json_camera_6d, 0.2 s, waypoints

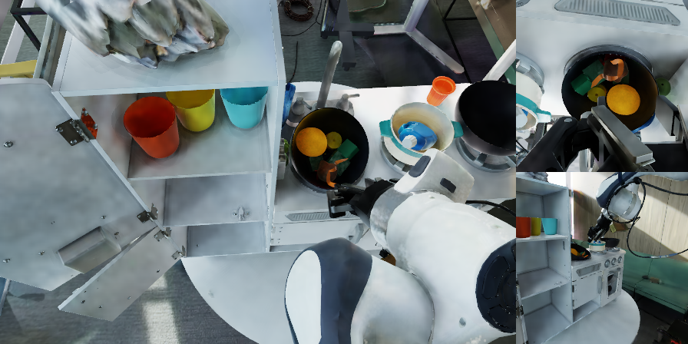R 161 27 605, -10 -16 98, -98 17 -8, 51. Camera 682, 0 -45 -89
{"arm": {"position": [0.161, 0.027, 0.605], "rotation": [0.151, 0.972, 0.179, -0.983, 0.167, -0.076], "gripper": 0.051}}

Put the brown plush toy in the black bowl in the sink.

{"arm": {"position": [0.157, 0.028, 0.607], "rotation": [0.179, 0.968, 0.175, -0.975, 0.199, -0.103], "gripper": 0.051}}
